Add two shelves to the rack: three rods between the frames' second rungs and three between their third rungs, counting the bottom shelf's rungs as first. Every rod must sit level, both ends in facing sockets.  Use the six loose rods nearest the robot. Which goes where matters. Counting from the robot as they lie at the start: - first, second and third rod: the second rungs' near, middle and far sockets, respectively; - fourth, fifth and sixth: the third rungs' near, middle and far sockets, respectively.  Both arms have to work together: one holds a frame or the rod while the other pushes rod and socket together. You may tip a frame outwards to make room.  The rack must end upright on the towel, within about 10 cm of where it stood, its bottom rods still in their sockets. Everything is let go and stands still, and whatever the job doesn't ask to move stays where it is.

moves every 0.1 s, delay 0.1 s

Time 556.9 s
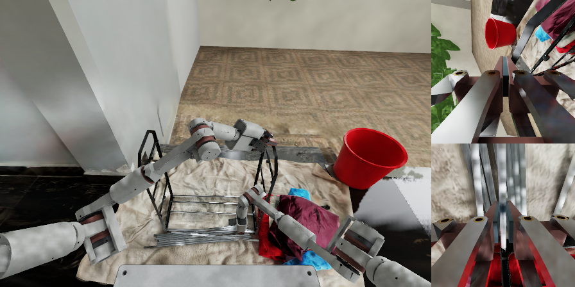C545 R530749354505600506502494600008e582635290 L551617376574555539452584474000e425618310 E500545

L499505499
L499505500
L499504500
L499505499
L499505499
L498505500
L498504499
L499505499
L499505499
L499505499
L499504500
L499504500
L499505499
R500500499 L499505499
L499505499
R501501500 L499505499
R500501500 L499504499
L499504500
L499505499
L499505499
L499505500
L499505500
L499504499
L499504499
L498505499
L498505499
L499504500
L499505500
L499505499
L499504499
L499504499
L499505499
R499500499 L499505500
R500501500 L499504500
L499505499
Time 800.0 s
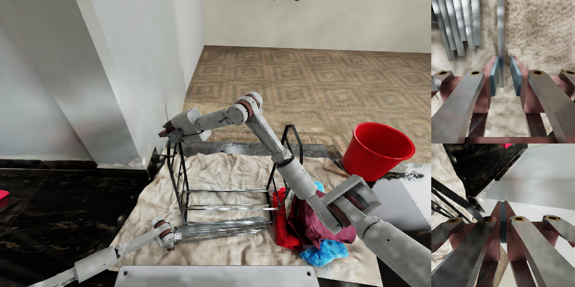C545 R455615376431557544451418530000e573621308 L449759337500599510513510401017e394649269 E500545

B501481500
B502480500
B502481500
B503481500
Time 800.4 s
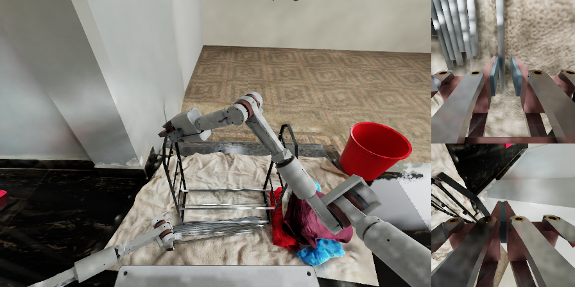C545 R456615377430557543451418530000e574621308 L450760338500600510513510401017e394649269 E500545

B503481499
B503481500
B503481500
B502486500
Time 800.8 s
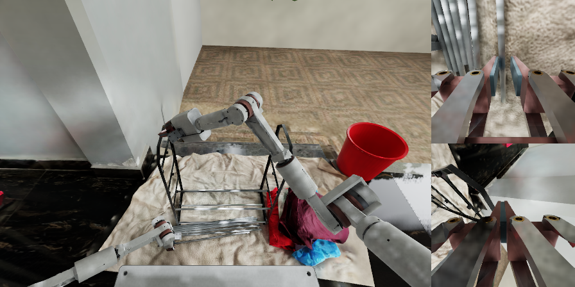C546 R456615374431557543451418530000e573621305 L450760335500600510513510401017e394650266 E500545

B502490500
B501495500
hold
hold
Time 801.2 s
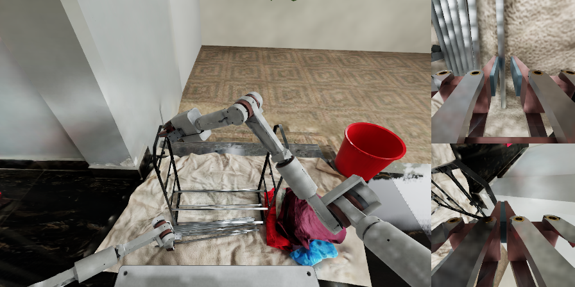C545 R457614372430557543451418530000e575620303 L451758333500600510513510401017e396648264 E500545

hold
L500501500
L500502500
L500501500500500500483
L500500500500500500483
L500496500500500500492
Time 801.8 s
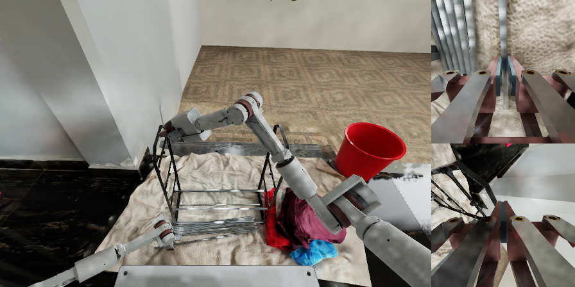C545 R457614372430557543451418530000e575620303 L451759333500600509514509401008e396648264 E500545

L501493499500500500493
L500490500500500500493
L499488501500500500493
L500489501
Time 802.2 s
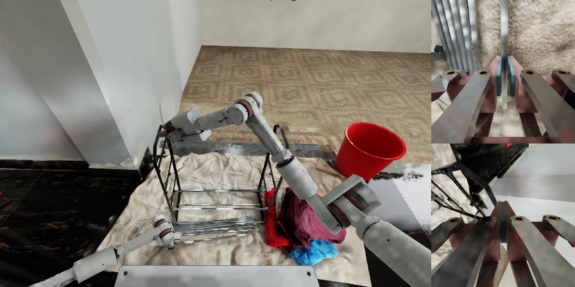C545 R457614372430557543451418530000e575620303 L451755333500600510513510401008e395648263 E500545

L501488502e502502496
L500487502e502502496
L501486502
L500487502
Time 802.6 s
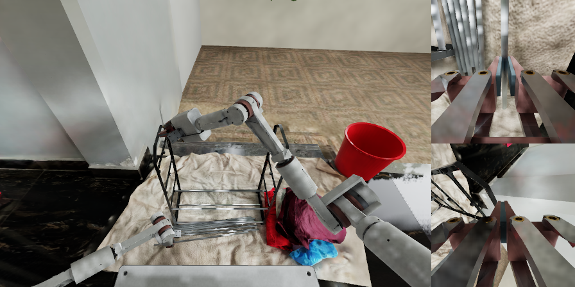C545 R457614372430557543451418530000e575620303 L452749333500600509514509401008e394648262 E500545

L500493502
L500499501
hold
hold
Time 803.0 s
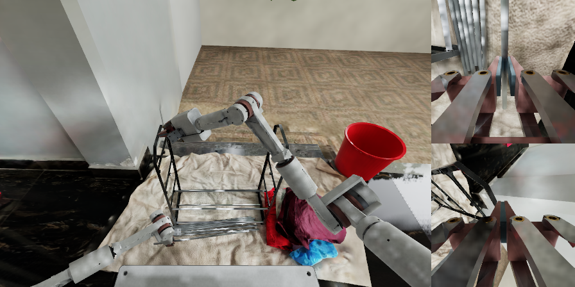C545 R457614372430557543451418530000e575620303 L452748333500600509514509401008e394648262 E500545

R497502505
R495505510
R495505512
R495505512
R495505512
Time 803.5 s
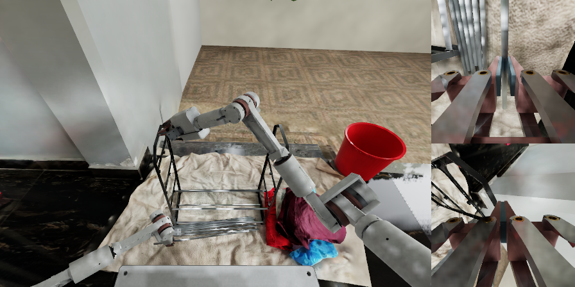C545 R455616376430557543451418530000e574618304 L452748333500600509514509401008e394648262 E500545

R495505512
R495505512
R495505511e492499498
R495504511e492499498
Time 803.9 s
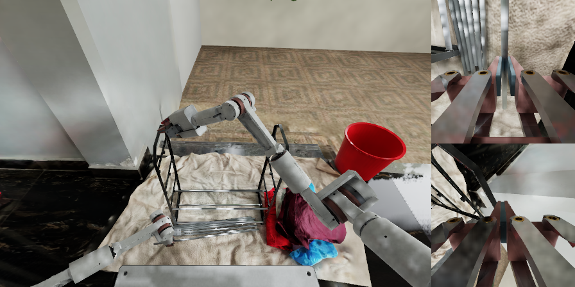C545 R453618381431557543451418530000e572617305 L452748333500600509514509401008e394648262 E500545

R495503510
R497503507
R497503506
R497504506
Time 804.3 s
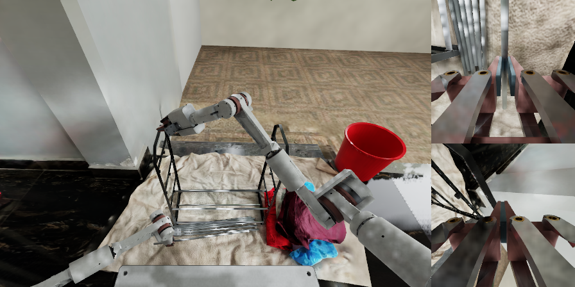C545 R451619385430557543451418530000e570616305 L452748333500600509514509401008e394648262 E500545

R497504506
R498504506
R498503506
R498503505
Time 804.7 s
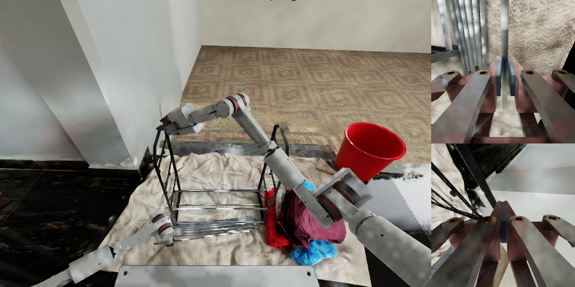C545 R451621388430557543451418530000e569615305 L452748333500600509514509401008e394648262 E500545

R498503504
R499502502
R500502500
R500503500
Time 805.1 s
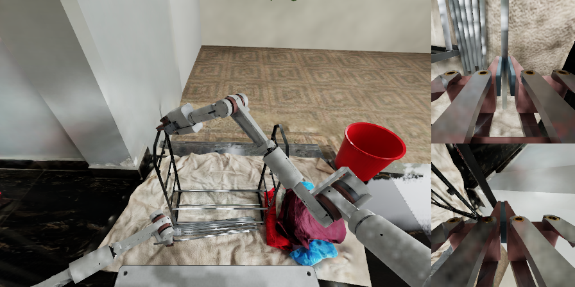C545 R450622389430557543451418530000e568615305 L452748333500600509514509401008e394648262 E500545

R501504500
R501504500
R500505500
R500504499
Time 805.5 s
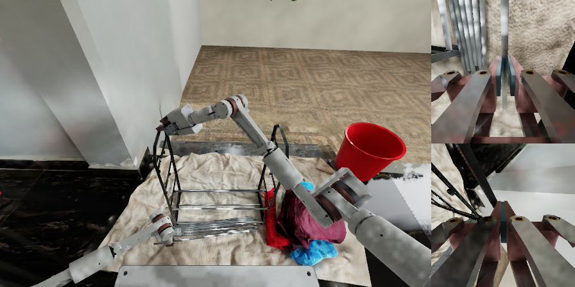C545 R450622389430557544452418530000e568615305 L452748333500600509514509401008e394648262 E500545

R501504499
R502505499
R502505499
R502506499
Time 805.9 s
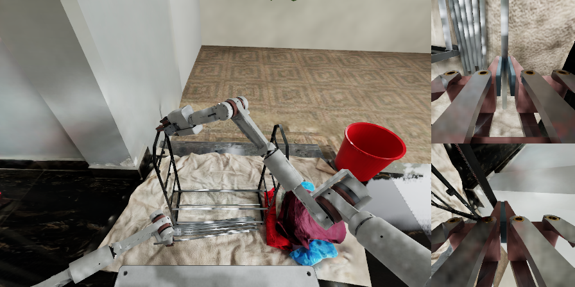C545 R450622388429556544453417529000e569616304 L452748333500600509514509401008e394648262 E500545

R502506499
R501505499
R501505499
R501504499
